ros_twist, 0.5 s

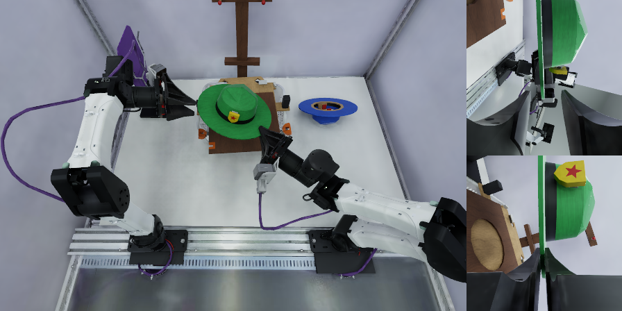R 261 -40 276, 59 79 15, 13 -28 95, 4. L 315 161 331, 23 -93 -29, 11 -27 96, 36. Camera -117 18 842, 47 4 -88, 0 -100 -4

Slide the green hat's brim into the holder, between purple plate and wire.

right_twist: {linear: {x: 0.000, y: 0.000, z: 0.000}, angular: {x: 0.00, y: 0.00, z: 0.00}}
right_gripper: {position: 0.000}
left_twist: {linear: {x: -0.001, y: -0.028, z: -0.013}, angular: {x: 0.01, y: 0.03, z: -0.01}}
left_gripper: {position: 0.036}
